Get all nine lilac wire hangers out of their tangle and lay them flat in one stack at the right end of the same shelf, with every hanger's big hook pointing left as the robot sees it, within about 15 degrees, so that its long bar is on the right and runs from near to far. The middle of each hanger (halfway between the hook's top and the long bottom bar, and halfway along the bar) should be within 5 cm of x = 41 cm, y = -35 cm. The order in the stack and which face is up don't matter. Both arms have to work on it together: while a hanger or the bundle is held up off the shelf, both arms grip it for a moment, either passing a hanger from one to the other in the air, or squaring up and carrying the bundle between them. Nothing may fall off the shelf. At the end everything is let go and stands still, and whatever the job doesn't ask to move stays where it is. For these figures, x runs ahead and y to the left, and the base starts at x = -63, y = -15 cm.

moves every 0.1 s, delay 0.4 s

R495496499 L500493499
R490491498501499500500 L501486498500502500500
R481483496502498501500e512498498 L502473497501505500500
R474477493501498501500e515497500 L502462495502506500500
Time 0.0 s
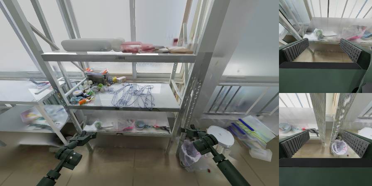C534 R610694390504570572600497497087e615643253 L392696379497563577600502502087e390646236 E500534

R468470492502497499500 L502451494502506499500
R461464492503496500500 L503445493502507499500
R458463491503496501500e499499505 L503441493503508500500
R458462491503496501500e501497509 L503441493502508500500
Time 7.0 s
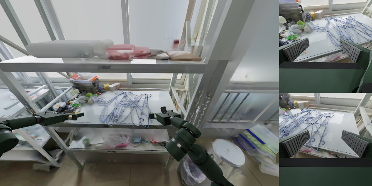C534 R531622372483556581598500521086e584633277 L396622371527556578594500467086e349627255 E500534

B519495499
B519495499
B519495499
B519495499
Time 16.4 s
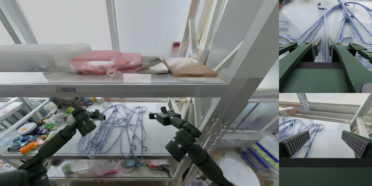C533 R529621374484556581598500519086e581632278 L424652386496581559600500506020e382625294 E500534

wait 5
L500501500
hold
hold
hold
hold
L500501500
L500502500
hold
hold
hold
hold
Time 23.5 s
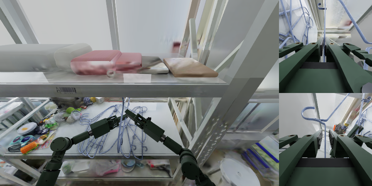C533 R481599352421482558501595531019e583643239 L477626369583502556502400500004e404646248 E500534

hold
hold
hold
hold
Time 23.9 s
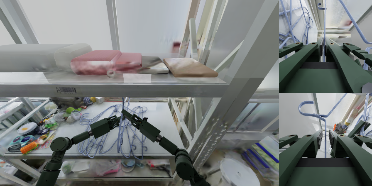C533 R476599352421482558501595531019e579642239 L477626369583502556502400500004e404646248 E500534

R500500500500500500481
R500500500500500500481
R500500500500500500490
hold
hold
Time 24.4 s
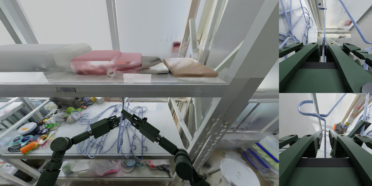C533 R475599352421482558501595531014e579642239 L477626369583502556502400500004e404646248 E500534

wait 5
L500500500500500500522
L500500500500500500522
L500500500500500500520
L500500500500500500506
hold
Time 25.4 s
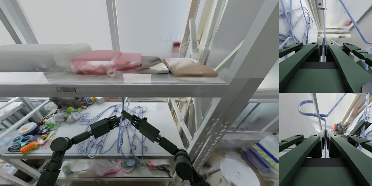C533 R475599352421482558501595531004e579642239 L477626369583502556502400500005e404646248 E500534

hold
hold
R501500500500500499496 L497500499
R502501500500500498496 L495500499
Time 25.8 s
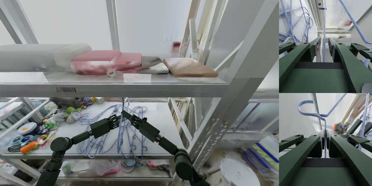C533 R475600352421482558501595531004e578642239 L477626369583502556502400500025e404646248 E500534

R508504502499500493496 L488501498500499501500
R513508504499500487496 L482502497499499503500
R521511507500501481496 L482505501497497509500
R527516508499501475496 L483507505496495515500
R531518510499502473496 L490508510494493521500
R534521511500502470496 L495509514493492526500
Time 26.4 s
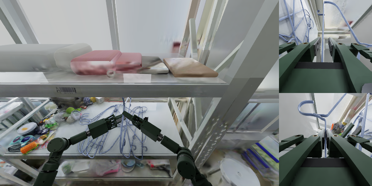C533 R477602352419489558509595530004e577642240 L473626369582503557504400500025e402646248 E500534

R536523511500501471496 L497506516493491527500
R537526511500501471496 L498507518493490528500
R539529511499501471496 L500506518493491528500
R541532510499501470496 L499507518492491529500
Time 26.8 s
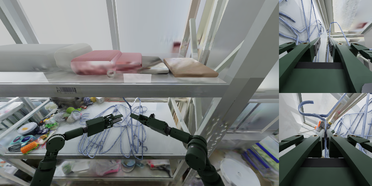C533 R487609355421518559540587528004e576641248 L467630371575525561526404509025e403645252 E500534

R542532510500501471496 L499505518493491528500
R543534510500501472496 L499505518493491528500
R541534509499501474496 L499508517492491529500
R538532508499501477496 L499507517492491529500
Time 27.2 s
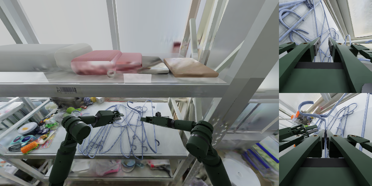C533 R506624359441556558579556525004e581636270 L466636378541565564565430529025e417636275 E500534

R529527506500501484496 L498506515493492526500e522449533
R520523504500501489496 L498504513494493523500e520448528
R511518501500501494496 L498502510496495516500
R505513500 L500500506498497510500
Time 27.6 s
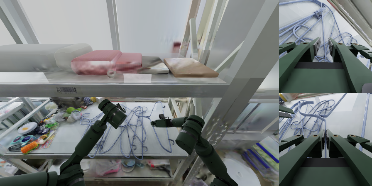C533 R524640363470576557595520524004e586631281 L465641385499582557583469546025e429619293 E500534

R503509500 L500500503499499505500
R502506500 Le495492508
R501502500 Le493496507
L499499501
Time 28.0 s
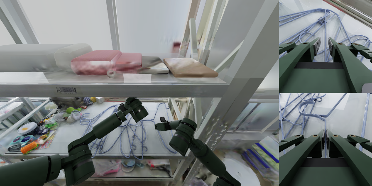C533 R530648364481579558597507523004e589632281 L464643390470581550583497555025e437601302 E500534

hold
hold
hold
hold
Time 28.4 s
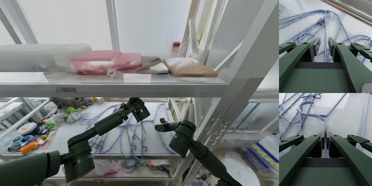C533 R531651364481579558597507523004e590633280 L464643391467581549583500556025e437597304 E500534

hold
hold
R500500500500500499520 L499500500
R500500500500500499520 L499500501
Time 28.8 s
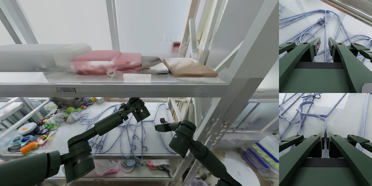C533 R531651364481579558597507523004e590633280 L464643391467581549583500555025e437597304 E500534

R500500500500500500518
R500499499500500500505 L499500501499499500500e495493507
R501492499 Le494493508
R501485499501500500500 L498498502
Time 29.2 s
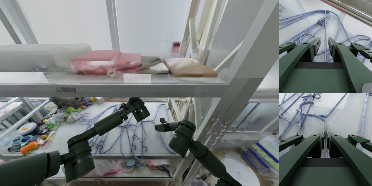C533 R531650364482579558597506523005e590632280 L464643391467581549583500556025e437597304 E500534

R503473497505500499500
R505464496508500499500
R505462496510500499500
R507463495510500499500
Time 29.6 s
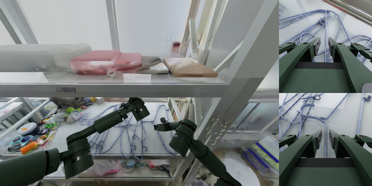C533 R531648364482579558597506523022e589632281 L464643391467581548583500556025e436595306 E500534

R505472496508500499500 Le495498504
R503482498505500499500 Le494498504
R502492499
hold
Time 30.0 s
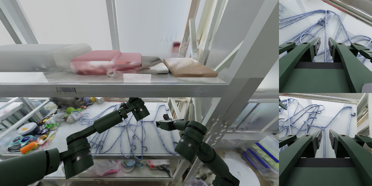C533 R533635362483573566597502523022e588630283 L464643391467581548583500556025e436595306 E500534

hold
hold
hold
hold
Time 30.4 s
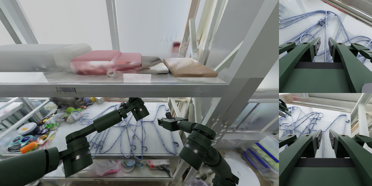C533 R535626361483568572597500523022e588629284 L464643391467581548583500556025e435594307 E500534

hold
L501503500
L502505501
L502510501
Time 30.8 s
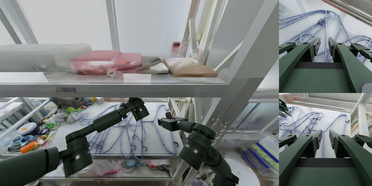C533 R535626361483568572597500523022e588629284 L464643391467581548583500556025e435594307 E500534

L502513501501500500500
L501514500
L501515500
L500512500
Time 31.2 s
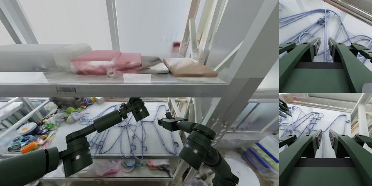C533 R535626361484568572597499523022e588629284 L464644391467581548583500556025e435594307 E500534

L500508499
L500505499
L500503500
hold
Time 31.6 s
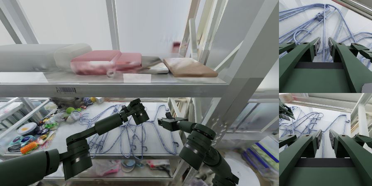C533 R535626361484568572597499523022e588629284 L465650392467581549583500556025e435596306 E500534

hold
hold
hold
L500500500500500500475
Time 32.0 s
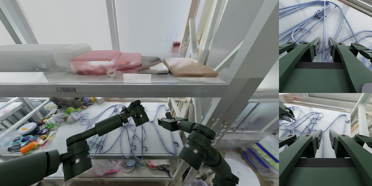C533 R535626361484568572597499523022e588629284 L465652392467581549583500556025e435597306 E500534

L500500500500500500475
L500500500500500500485
hold
hold
hold
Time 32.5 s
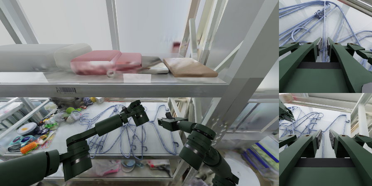C533 R535626361484568572597499523022e588629284 L465652392467581549583500556009e435597306 E500534

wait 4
L499499500
L497498500
L495493500
L493489500
L492488500
L492487500
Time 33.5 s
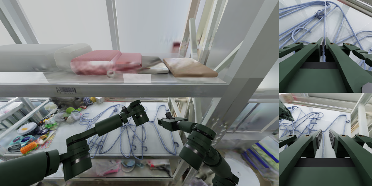C533 R535626361484568572597499523022e588629284 L465652392467581549583500556004e435597306 E500534

L495489501
L497492501
L498496500
hold
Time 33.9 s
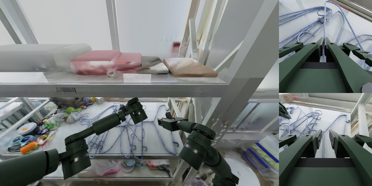C533 R535626361484568572597499523022e588629284 L462648392467581549583500556004e433598307 E500534

hold
hold
R496498499500500504500 L501499499501502496497
R492496499500499507500 L502498498502503493497
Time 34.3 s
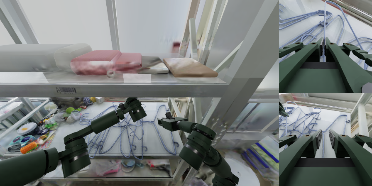C533 R535626361484568572597499523022e588629284 L460644392467581549583500556004e431597308 E500534

R486493497499498513500 L504497496503504487497
R481490496499498518500 L506495494505506481497
R475487495499498523500 L507494492507508476497
R470485494498497527500 L508493491508509473497
R469485494498496528500 L507493490508509472497
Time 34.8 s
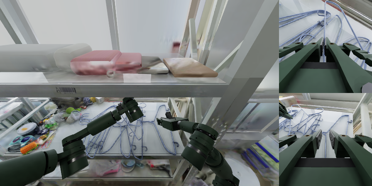C533 R532625361477566572597508524022e588631282 L462643391476582552584491553004e426603307 E500534

R471486494498497528500 L507494490507508473497e469543459
R470485493497497529500 L508491490508508472497e473540453
R470485493497497528500 L508491489508509472497
R471487494497497527500 L507493488507509473497
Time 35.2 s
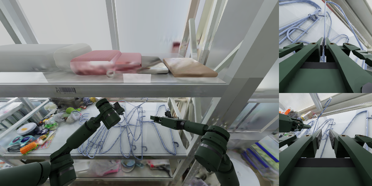C533 R520618359451553569586542529022e588636272 L466639388514577562580454539004e410620298 E500534

R470486494498496529500 L508491489507508472497
R470485494498496528500 L508491489507508473497
R471486494497497527500e492501469 L508491489508509473497
R475489494498497523500e496500479 L506494491506507477497
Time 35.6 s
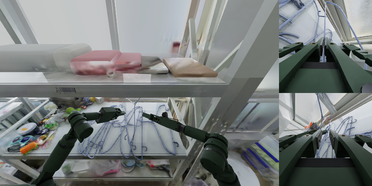C533 R508611357431531566562572531022e588642256 L470634385549558565560423523004e398635282 E500534

R479492495498497519500 L504495493505506481497
R486495497498498513500 L503496495504505486497
R491497498499499509500 L501499497501503491497
R495499499500500504500 L501498498501501496497e500500498
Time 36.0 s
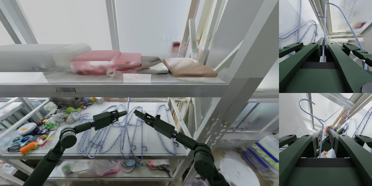C533 R493602354420496560520593532022e585644241 L475628380578518561519402505004e383642263 E500534

R499501500 Le504502498
hold
hold
hold
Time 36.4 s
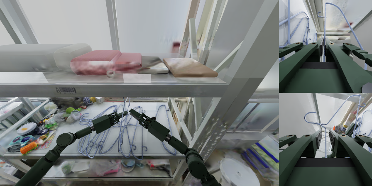C533 R487599353421482559501595531022e586644238 L476626378583500556501400500004e374641261 E500534

R497500500
R495500500
R490500499
R486500499
R484500499e494499505
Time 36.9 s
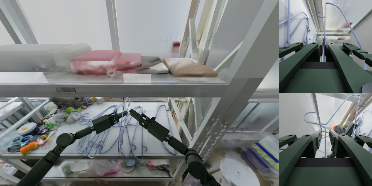C533 R487599353421482559501595531022e586644238 L476626378583499556500400499004e375641261 E500534

R483500499e494499506
R485501499500499500500
R488500500
R493500500
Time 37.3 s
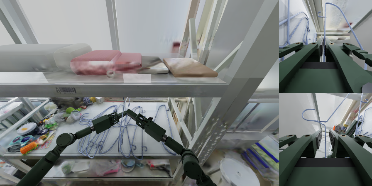C533 R482599353421482559501595531022e582643238 L476626378583499556500400499004e375641261 E500534

R497499500
hold
hold
hold
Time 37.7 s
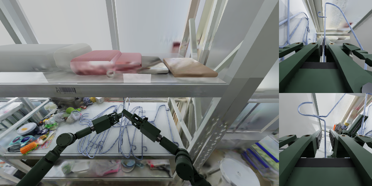C533 R477600353421482558501595531022e580643240 L476626378583499556500400499004e375641261 E500534

hold
R500500500500500500477
R500500500500500500477
R500500500500500500487
hold
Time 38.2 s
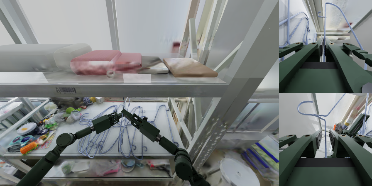C533 R476599352421482558501595531022e580643240 L476626378583499556500400499004e375641261 E500534

hold
hold
hold
hold
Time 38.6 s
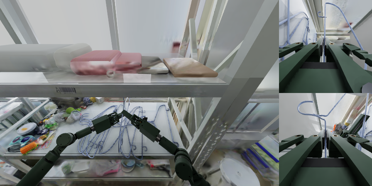C533 R476599353421482558501595531003e580643240 L476626378583499556500400499004e375641261 E500534

hold
hold
L500500500500500500523
L500500500500500500523
L500500500499500500520
L500501500499500500505
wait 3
R501501500500500499497 L498500500
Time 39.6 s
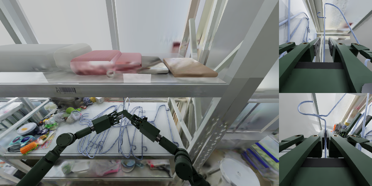C533 R476599353421482558500595530004e580643240 L476626378583500556500400500025e375641261 E500534

R502502500500500498497 L495500499
R507504502500500492497 L488500497500500501500
R512507504499500486497 L482501496501500502500
R521511507499501480497 L478505495501500508500
R527515508499501475497 L476507494501501514500
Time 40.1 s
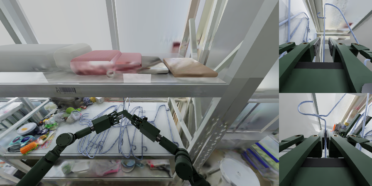C533 R476600352421483558502595531004e579642240 L476626378583500556500400500025e374641260 E500534

R530516509499501473497 L480509495501501522500
R532520510499501470497 L482511497502501528500
R535524510500501469497 L483510498503501530500
R536526510500501469497 L484510498503501530500
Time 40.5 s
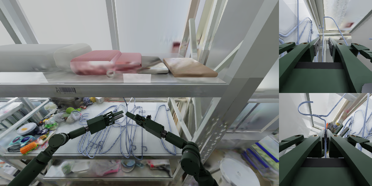C533 R482605354419505558526592529004e577641245 L468627376583507556509400499025e368639260 E500534

R538530511499502470497 L485510499503502531500
R540531511499501470497 L485510499503502531500
R541532510499501471497 L485507499503501530500e509480541
R544534509500501471497 L485508498503501530500
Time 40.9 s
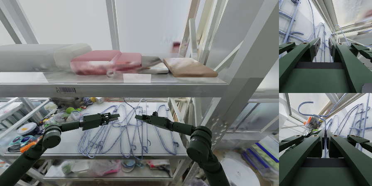C533 R495615357428538558561575527004e579639262 L461632374576535555544410496025e361634266 E500534

R542534508500501473497 L486507499503502530500
R539533507499501476497 L485509499503502531500
R529527505499501483497 L489506500503502526500
R521524504500501488497 L490505499502501523500e534496518
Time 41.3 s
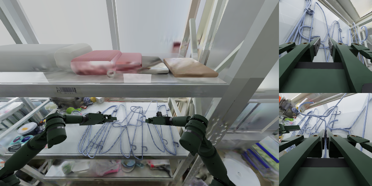C533 R514631361458570558590535524004e583631280 L452639372549568555584446492025e363624286 E500534

R512519502500500493497 L493504499502501516500e533507507
R505514500 L498503499501501509500
R502509500 L498502499500500504500
R502505500 Le514511494
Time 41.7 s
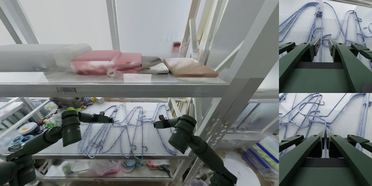C533 R528644364482580557597506523004e587629285 L446643372517580557598487488025e372615300 E500534

R502502500 Le513512493
R502501500 L501501499
L500500501
hold
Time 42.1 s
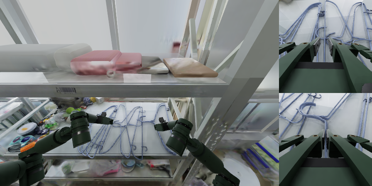C533 R530649364485581557597502524004e589630283 L445644371508581558599500487025e379616302 E500534

hold
hold
hold
hold
